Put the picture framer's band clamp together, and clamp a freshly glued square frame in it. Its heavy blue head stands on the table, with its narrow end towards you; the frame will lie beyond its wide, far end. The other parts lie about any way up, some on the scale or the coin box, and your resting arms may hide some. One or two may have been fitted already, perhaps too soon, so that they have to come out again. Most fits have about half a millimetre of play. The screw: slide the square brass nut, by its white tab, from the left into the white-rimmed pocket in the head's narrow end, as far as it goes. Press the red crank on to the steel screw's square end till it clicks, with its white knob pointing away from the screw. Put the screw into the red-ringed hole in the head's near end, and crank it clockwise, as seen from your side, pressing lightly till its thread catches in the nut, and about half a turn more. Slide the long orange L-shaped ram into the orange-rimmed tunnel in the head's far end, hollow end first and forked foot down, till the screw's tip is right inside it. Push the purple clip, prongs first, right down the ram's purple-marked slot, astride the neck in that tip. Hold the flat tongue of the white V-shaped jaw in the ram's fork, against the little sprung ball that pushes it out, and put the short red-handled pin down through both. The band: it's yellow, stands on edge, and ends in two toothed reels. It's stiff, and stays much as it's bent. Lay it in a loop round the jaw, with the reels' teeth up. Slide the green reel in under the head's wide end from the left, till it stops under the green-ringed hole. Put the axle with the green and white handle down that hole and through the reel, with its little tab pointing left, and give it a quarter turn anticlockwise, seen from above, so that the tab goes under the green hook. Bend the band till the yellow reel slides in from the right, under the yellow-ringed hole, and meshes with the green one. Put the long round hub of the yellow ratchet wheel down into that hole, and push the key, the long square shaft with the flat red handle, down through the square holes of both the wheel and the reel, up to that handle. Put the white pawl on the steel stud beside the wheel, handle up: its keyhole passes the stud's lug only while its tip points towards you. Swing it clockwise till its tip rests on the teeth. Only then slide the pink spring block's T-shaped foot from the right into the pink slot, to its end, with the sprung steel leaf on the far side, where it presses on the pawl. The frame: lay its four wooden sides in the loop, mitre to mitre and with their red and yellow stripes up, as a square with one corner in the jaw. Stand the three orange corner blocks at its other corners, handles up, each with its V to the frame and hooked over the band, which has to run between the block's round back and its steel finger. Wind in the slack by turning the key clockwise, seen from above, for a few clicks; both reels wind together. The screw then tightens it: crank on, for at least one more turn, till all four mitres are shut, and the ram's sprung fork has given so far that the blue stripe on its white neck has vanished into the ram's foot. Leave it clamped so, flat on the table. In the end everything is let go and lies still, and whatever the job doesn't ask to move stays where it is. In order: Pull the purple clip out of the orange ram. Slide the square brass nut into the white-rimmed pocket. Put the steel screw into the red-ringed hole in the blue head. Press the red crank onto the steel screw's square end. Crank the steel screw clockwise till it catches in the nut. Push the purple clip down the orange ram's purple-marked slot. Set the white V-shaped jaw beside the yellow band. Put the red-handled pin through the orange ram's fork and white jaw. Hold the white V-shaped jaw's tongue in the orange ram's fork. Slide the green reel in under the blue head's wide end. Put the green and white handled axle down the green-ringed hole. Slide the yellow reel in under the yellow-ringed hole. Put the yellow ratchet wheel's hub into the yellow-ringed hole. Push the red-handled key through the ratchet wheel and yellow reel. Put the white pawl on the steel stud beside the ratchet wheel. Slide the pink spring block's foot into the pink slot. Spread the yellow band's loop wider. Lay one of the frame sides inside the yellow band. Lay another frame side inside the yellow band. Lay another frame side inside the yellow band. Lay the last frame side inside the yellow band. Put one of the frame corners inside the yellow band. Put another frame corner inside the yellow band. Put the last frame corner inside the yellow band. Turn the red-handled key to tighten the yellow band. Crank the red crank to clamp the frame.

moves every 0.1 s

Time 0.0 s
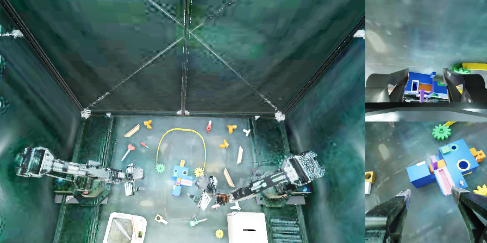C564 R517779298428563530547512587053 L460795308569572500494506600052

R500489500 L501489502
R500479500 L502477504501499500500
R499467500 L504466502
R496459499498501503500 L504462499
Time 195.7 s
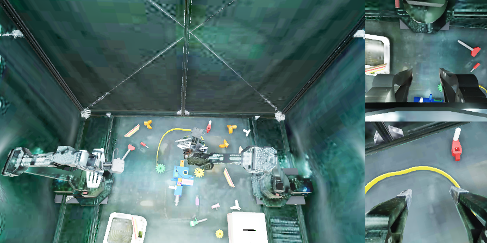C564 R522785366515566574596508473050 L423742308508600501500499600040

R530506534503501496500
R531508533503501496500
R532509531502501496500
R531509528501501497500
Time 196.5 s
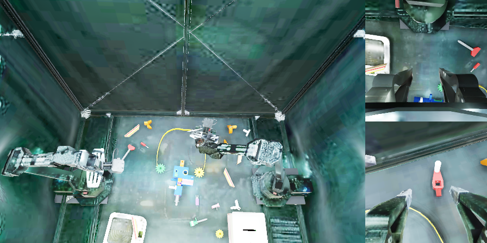C564 R540790383520562576596502473050 L423742308508600501500499600040

R513505509500500498500
R513505509
R512505508
R511504507
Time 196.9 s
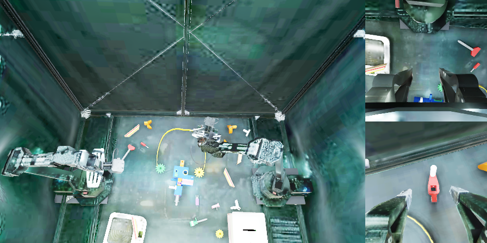C564 R543791385521561576596501473050 L423742308508600501500499600040

R510504506501501499500
R511504507
R511504507
R508504505
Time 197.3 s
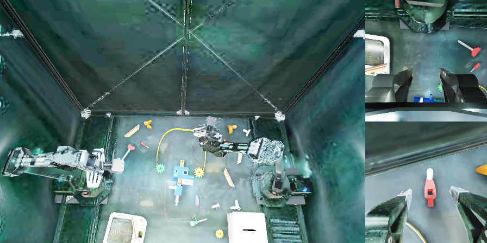C564 R545792387521561577596500473050 L423742308508600501500499600040

R506503503
R504502502
R504502502
R504501502
R503501502
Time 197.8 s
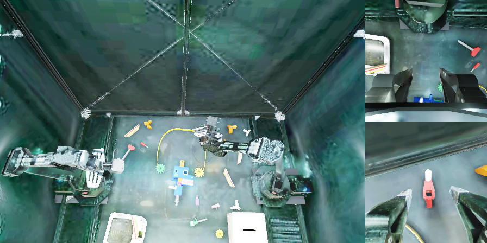C564 R546792387521561577596500473050 L423742308508600501500499600040

R503501502
R502501501
R502501501
R502501501
R502501501
R502501501
R502501501
R502501501
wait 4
R500507503
R501514506
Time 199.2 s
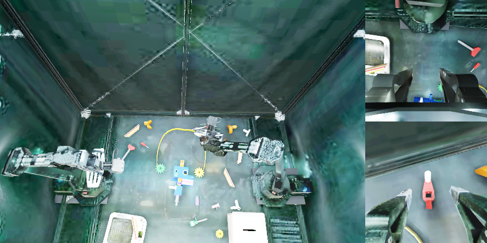C564 R547793388521561577596501472050 L423742308508600501500499600040

R503521509499500499495
R503523509499500498495
R502517506
R500514505
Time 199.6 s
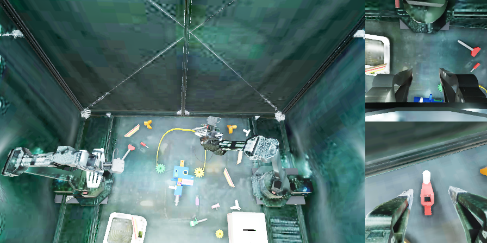C564 R548799390522561576596500472046 L423742308508600501500499600040

R499514505
R499514506
R499510505
R498508503
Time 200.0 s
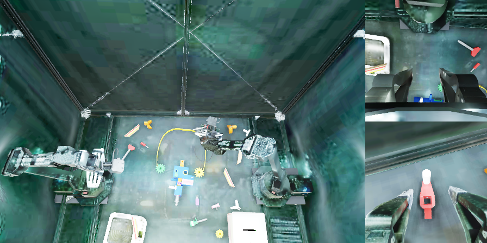C564 R548802392522561576596499472046 L423742308508600501500499600040

R497509502
R497511501
R498511501
R498511501
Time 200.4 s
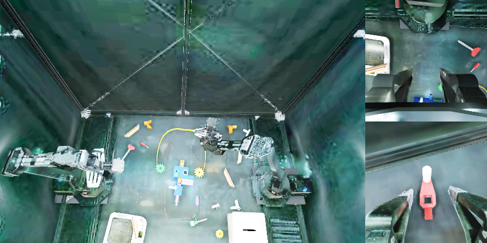C564 R548805392522561576596500472046 L423742308508600501500499600040

R498507501
R498505501
R498503501
R498503501
R498503501
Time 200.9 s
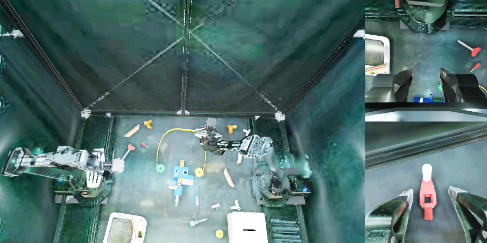C564 R548806392522561576596499472046 L423742308508600501500499600040

R498503501
R499503501
R499502500
R499502500
R500503500
R500503500
R499502500
R499503500
R499502500
R500502500
hold
R500501500500500500460
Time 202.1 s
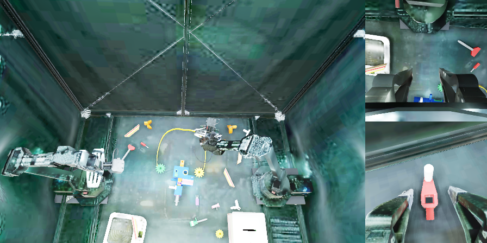C564 R548806392522561576596500473039 L423742308508600501500499600040

R500501500500500500460
R500502500500500500469
R499501500500500500479
R500502500499500499479
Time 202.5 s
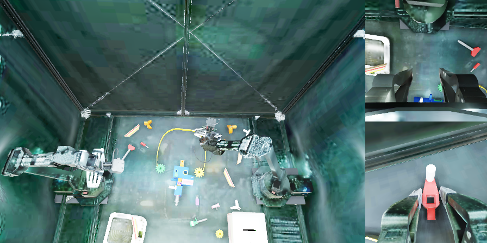C564 R548806392522561577596500473022 L423742308508600501500499600040

R500502500499500499479
hold
hold
hold
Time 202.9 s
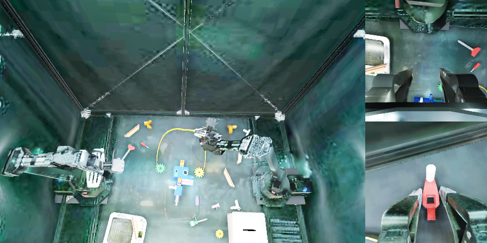C564 R548806392522561576596500472022 L423742308508600501500499600040

hold
hold
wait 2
R501489499
R500477499
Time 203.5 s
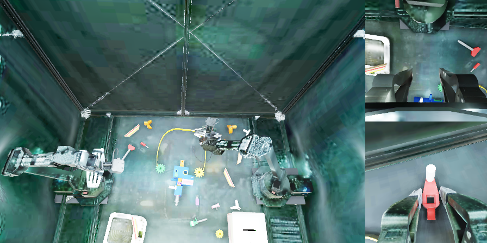C564 R548805392523561576596498473022 L423742308508600501500499600040

R504471500501506501490
R507469502503512503490
R510474501504518503490
R513477500503521503490
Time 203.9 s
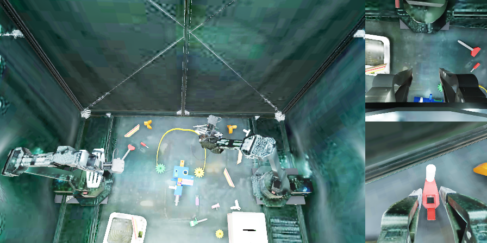C564 R551799392531561573592498462022 L423742308508600501500499600040

R514482497503523503490
R514485495502523503490
R514491491501523501490
R512495489500522501490
